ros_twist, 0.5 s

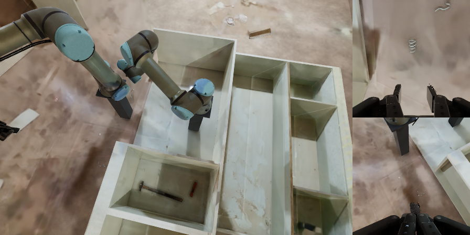R 465 -477 790, -23 13 -97, 50 87 0, 0. L -367 -315 213, -56 -10 -82, 17 -99 0, 43. Camera 574 270 1586, -37 -8 -93, -21 98 0

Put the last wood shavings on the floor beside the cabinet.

finished: true
